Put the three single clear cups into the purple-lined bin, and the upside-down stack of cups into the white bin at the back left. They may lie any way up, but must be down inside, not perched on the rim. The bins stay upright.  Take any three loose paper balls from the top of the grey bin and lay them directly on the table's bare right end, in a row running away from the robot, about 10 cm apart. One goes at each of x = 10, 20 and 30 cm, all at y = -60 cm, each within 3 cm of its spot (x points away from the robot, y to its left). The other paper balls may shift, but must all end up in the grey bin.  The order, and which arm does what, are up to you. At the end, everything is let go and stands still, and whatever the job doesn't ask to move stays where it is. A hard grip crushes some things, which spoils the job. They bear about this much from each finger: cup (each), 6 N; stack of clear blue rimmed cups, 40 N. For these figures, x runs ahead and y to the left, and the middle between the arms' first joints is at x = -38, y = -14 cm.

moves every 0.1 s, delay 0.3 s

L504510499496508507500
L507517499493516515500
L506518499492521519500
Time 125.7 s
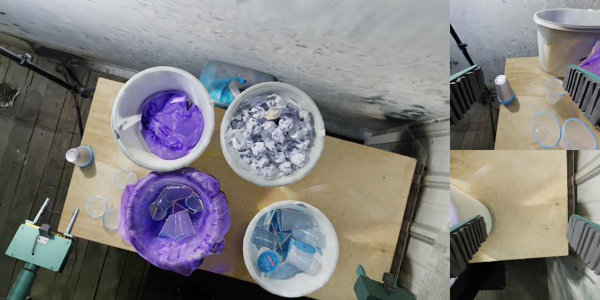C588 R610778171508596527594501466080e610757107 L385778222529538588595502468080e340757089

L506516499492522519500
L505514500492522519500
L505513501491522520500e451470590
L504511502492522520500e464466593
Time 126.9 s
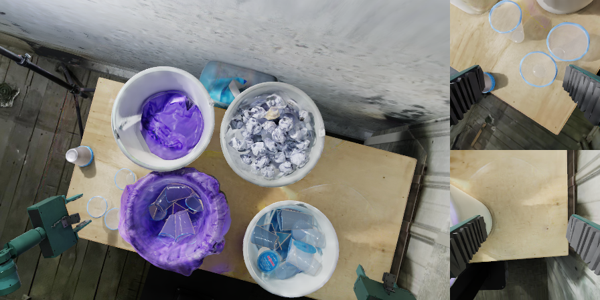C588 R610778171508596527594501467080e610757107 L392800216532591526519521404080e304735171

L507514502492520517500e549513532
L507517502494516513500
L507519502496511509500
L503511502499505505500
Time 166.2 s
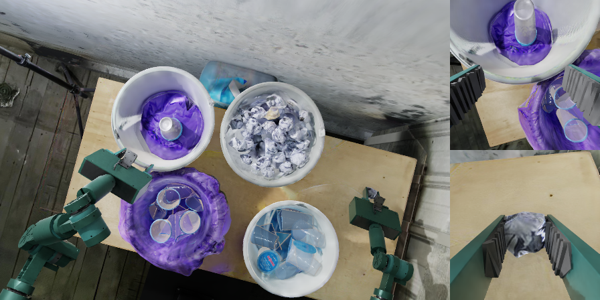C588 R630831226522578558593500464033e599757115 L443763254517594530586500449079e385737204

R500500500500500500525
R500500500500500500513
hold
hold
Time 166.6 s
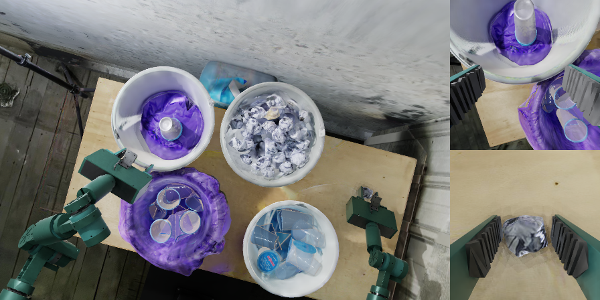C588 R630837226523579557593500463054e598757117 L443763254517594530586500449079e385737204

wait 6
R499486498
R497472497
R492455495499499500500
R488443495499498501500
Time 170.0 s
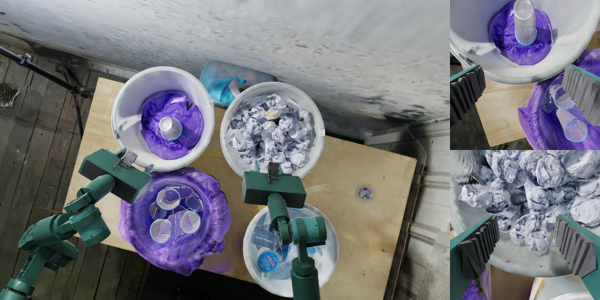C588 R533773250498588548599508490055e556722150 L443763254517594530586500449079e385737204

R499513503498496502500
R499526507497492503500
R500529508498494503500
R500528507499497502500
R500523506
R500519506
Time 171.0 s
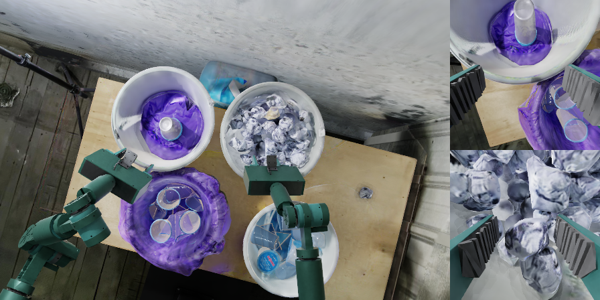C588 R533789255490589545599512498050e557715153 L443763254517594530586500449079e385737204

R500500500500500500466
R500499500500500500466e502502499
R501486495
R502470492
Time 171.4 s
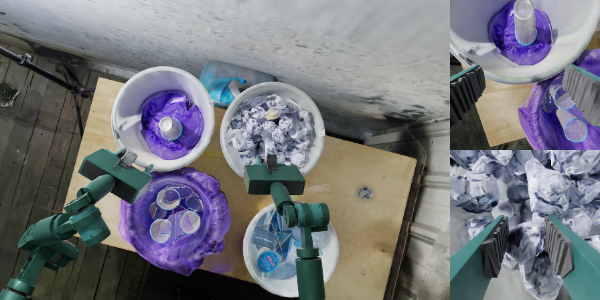C588 R533789255490588546599512498034e557715153 L443763254517594530586500449079e385737204

R502467490
R503469490
R501482495
R501495499
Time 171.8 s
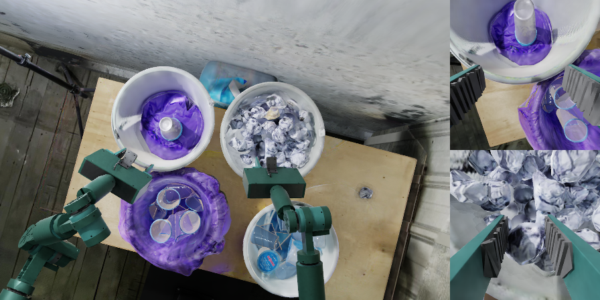C588 R532780253489588545599512499034e558719151 L443763254517594530586500449079e385737204

R501500500
hold
hold
hold
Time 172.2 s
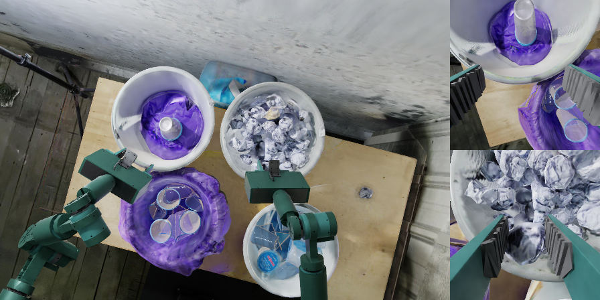C588 R533774251490588546599512499034e559721151 L443763254517594530586500449079e385737204

R503488497
R507477494500501500490
R527478486501504500490
R545484478500506500490
R557502475499508500490
R558513476500509500490
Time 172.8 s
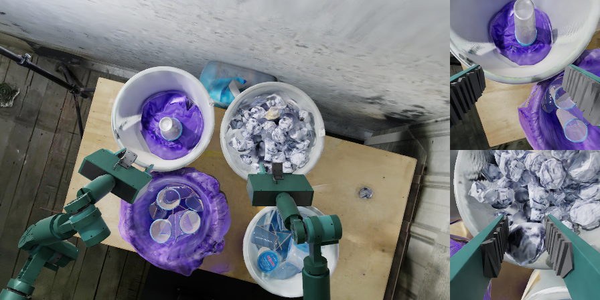C588 R536768249490588546599512498034e562723150 L443763254517594530586500449079e385737204

R558521476500510500490
R557523478499510500490
R557526479499511500490
R556527479500512500490
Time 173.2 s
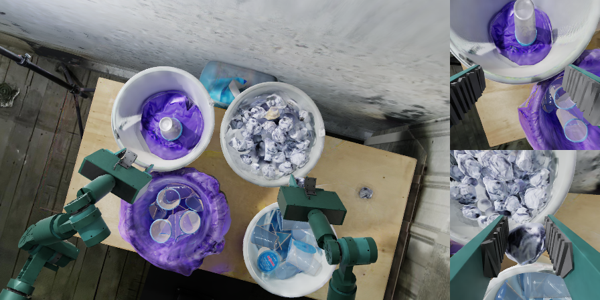C588 R558769239495588547598512486034e574735144 L443763254517594530586500449079e385737204

R554530479500512499490
R554532479500512499490
R552534478500511500490
R550536477499511500490
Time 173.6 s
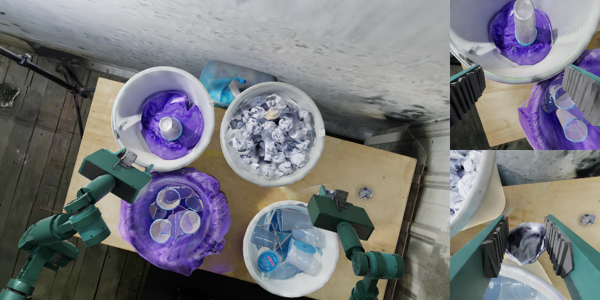C588 R581779230503589546595513470034e585745135 L443763254517594530586500449079e385737204

R546540477499511500490
R543542477500511500490
R538546477500510500490
R534550477500509500490
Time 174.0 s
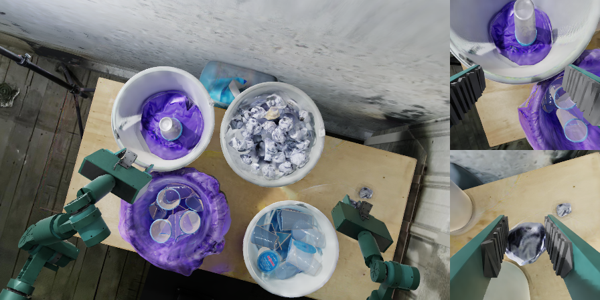C588 R602794221511589545588512455034e593754123 L443763254517594530586500449079e385737204

R526554476500508500490
R520556476500507500490
R511550480499504500490
R505543484
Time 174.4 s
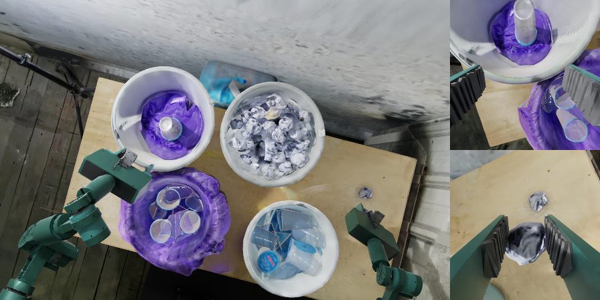C588 R618813212517588544581513443034e596760112 L443763254517594530586500449079e385737204

R501531490
R499522493
R499510497500501500528
R500502500500501500528
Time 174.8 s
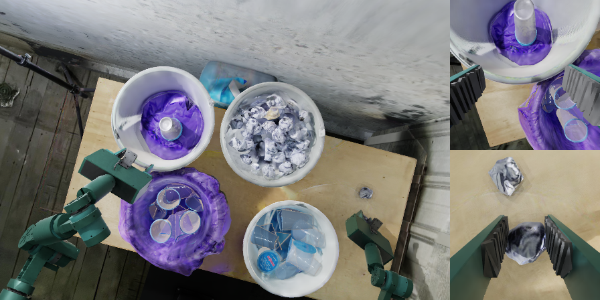C588 R623832204520588542578512438034e595765104 L443763254517594530586500449079e385737204

R500500500500500500524
R500500500500500500513
hold
hold
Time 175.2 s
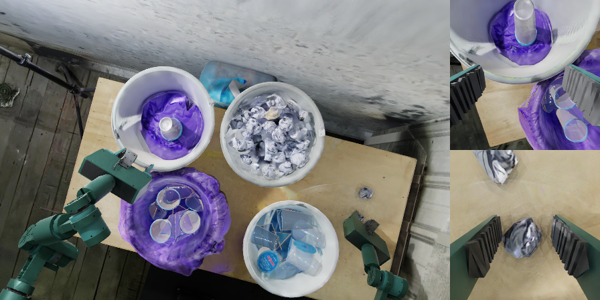C588 R623837203520589542577512438049e594765103 L443763254517594530586500449079e385737204

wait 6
R500487503
R500473506
R499454513502497499500
R497443516503494499500
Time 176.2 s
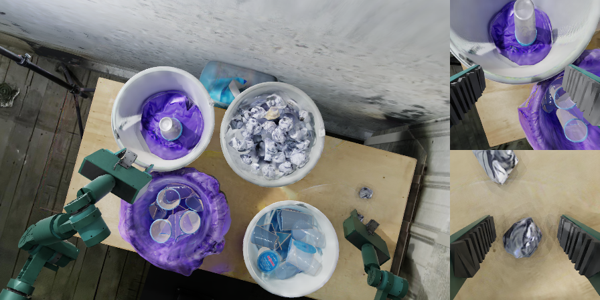C588 R623836203520589541577511438062e594765103 L443763254517594530586500449079e385737204

R491439520504492498500
R486439522504490497500
R479442526505489497492
R475445528505488497492
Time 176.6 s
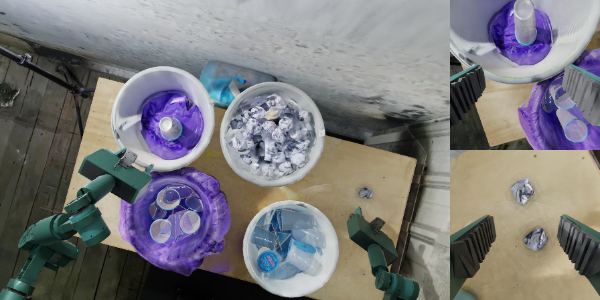C588 R621820207518588544580513441062e596764106 L443763254517594530586500449079e385737204

R467450530505487496500
R462454532506486496500
R457461533506486496500
R453466534506486497500
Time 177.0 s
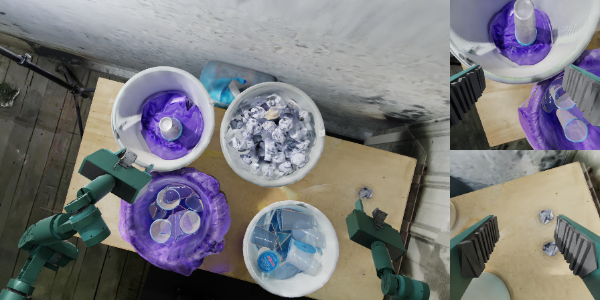C588 R613796218514584552589512456055e598758114 L443763254517594530586500449079e385737204

R449471534506486497500
R447476534506486496500
R445480535506486496500
R444481535505487497500
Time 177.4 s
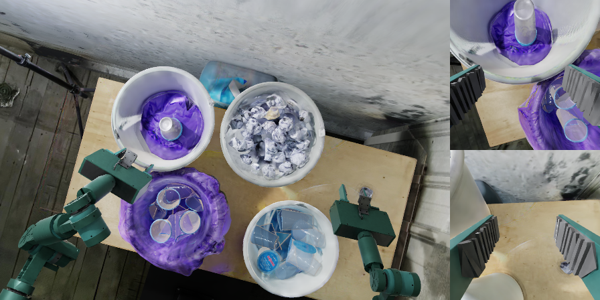C588 R594777233507578563597509479055e594752125 L443763254517594530586500449079e385737204

R444483535505488497500
R444485536505488497500
R445491536504490498500
R446495536504492498500
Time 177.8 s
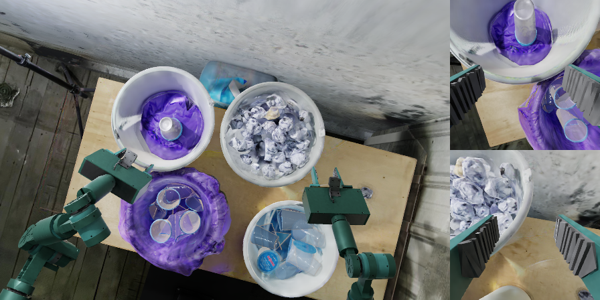C588 R571769248498572569600505499055e584745134 L443763254517594530586500449079e385737204

R461504527502495499500
R476511519501497499500
R489508509
R497502502
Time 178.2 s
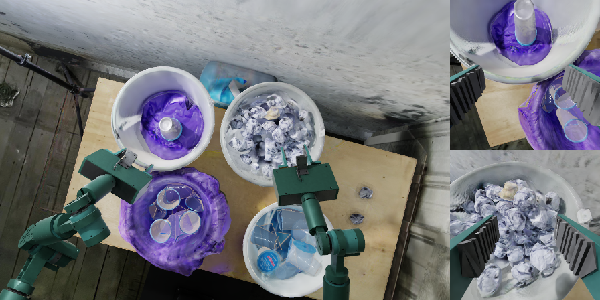C588 R549767263490568572599501512055e573737143 L443763254517594530586500449079e385737204

hold
hold
hold
R499512506500497498500
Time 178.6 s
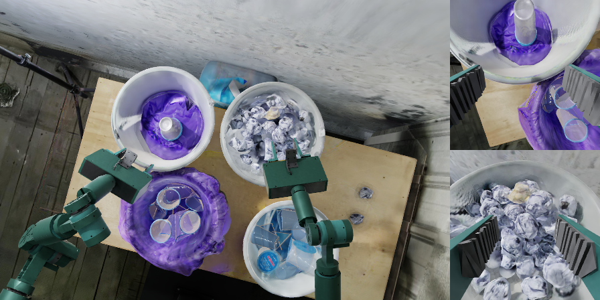C588 R545770266490569572599501514055e569733145 L443763254517594530586500449079e385737204

R499524512499495495500
R499527514499496496500
R498526514500498497500
R498522511
R498517509
R499508506500500501460
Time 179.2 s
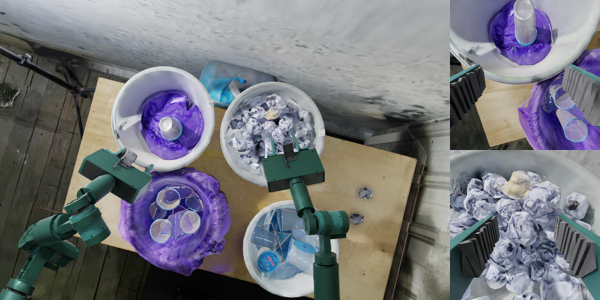C588 R545778270490569571598495519055e568729148 L443763254517594530586500449079e385737204

R499501502500500501460
R500500500500500500460
R500500500500500500465
R500500500500500500470
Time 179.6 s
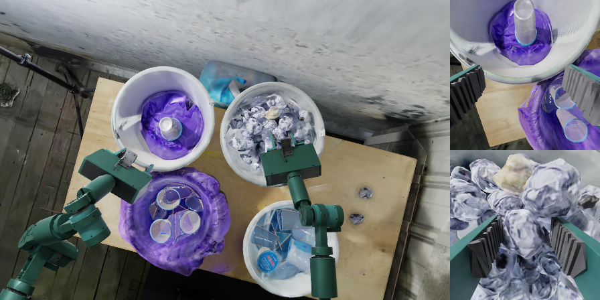C588 R545785274490569572598494519040e565721152 L443763254517594530586500449079e385737204

R500500500500500500470
R500500500500500500470
R501486493
R502472486
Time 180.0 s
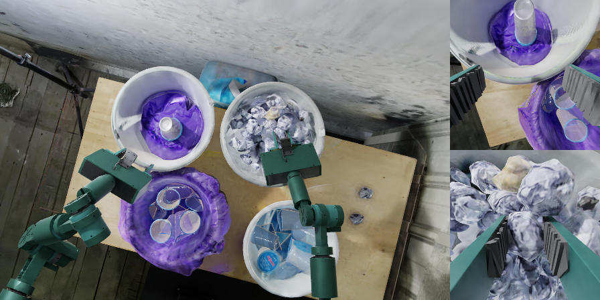C588 R545785274490569572598494519031e565721151 L443763254517594530586500449079e385737204

R502470483
R504472484
R502484491
R501497498
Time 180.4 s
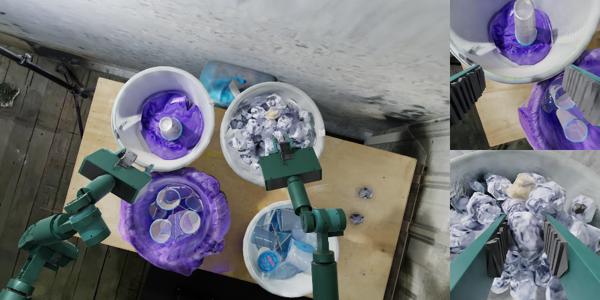C588 R544777270489569571598495520031e568727148 L443763254517594530586500449079e385737204

hold
hold
hold
hold
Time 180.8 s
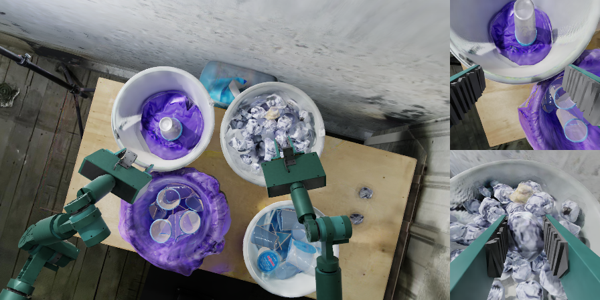C588 R544771267489569572598495520031e570731147 L443763254517594530586500449079e385737204

R509494491
R517487482
R532491469500503500490
R543497459500505500490
R550504454499506499490
R551505454499507499490
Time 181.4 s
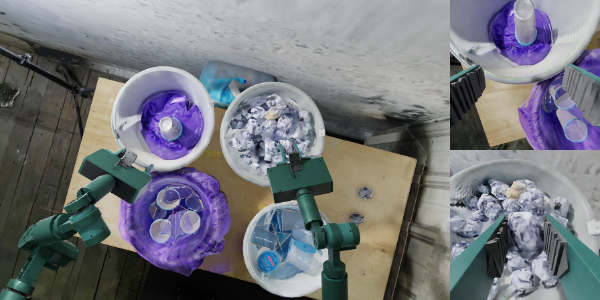C588 R548768264489569571598495520031e574734145 L443763254517594530586500449079e385737204

R551505453500508500490
R552505453500508500490
R552506454499508499490
R551506454499509499490
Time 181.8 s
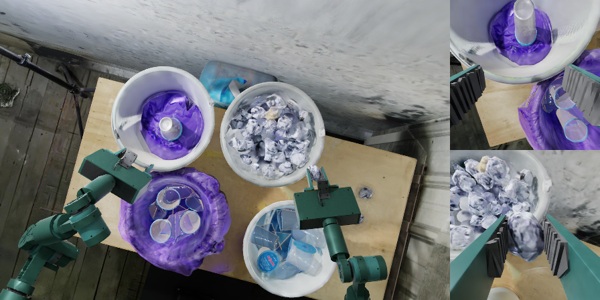C588 R569768243496569572599495510031e591748130 L443763254517594530586500449079e385737204

R550506454500509500490
R551505454500509500490
R549510453499509500490
R547516453499509499490
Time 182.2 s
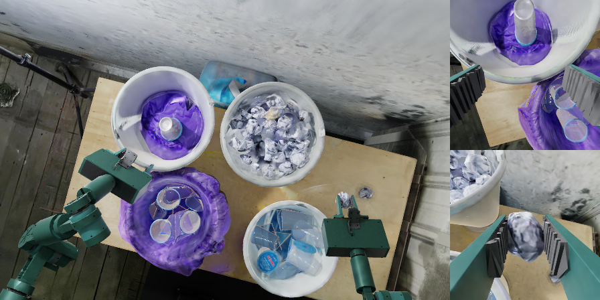C588 R591769224506569572600495497031e605755114 L443763254517594530586500449079e385737204

R539529454500509499490e511513445
R532540456500509500490
R520553462499509500490
R509560469499508500490
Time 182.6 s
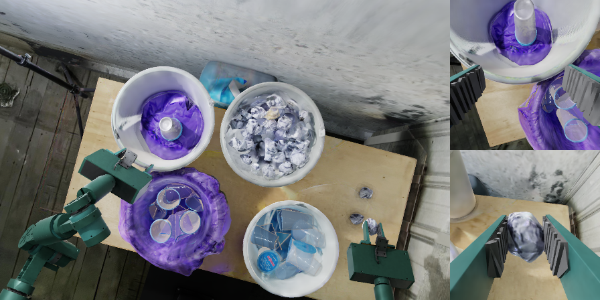C588 R609773207514570570599495485031e616758098 L443763254517594530586500449079e385737204

R499565474499507500490
R495566478500507500490
R493566479500506501490
R493565479499506501490
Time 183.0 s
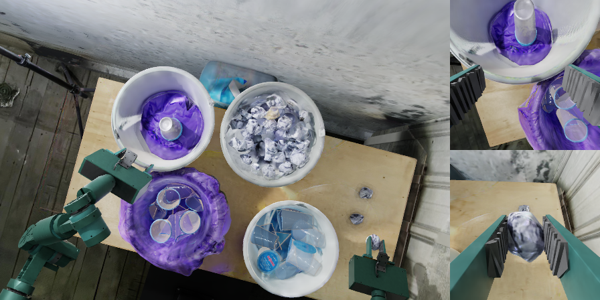C588 R618796191524569568596494472031e610765074 L443763254517594530586500449079e385737204

R494557482499504500490
R494549485
R496534489
R497523493
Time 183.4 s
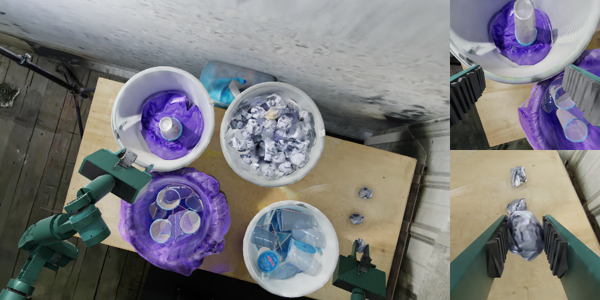C588 R617820183530569566593494464031e597771064 L443763254517594530586500449079e385737204

R499511497501500500532
R500503499500500500532
R500500500500500500527
R500500500500500500516
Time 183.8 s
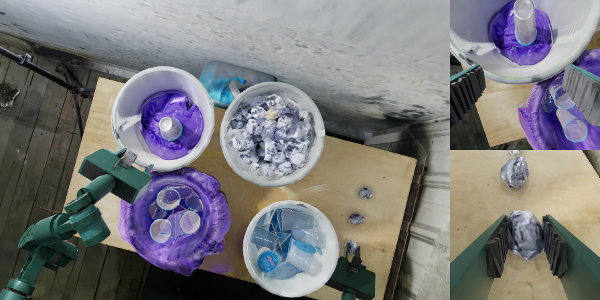C588 R615836179531569565593494463032e591772060 L443763254517594530586500449079e385737204

hold
hold
hold
hold
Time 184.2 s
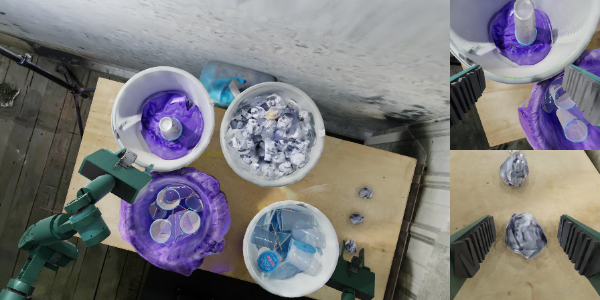C588 R615836178531569565593494463062e591772060 L443763254517594530586500449079e385737204

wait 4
R500490500500500500518
R500480500500500500518
R500468500500500500510
R501460500
R500466500
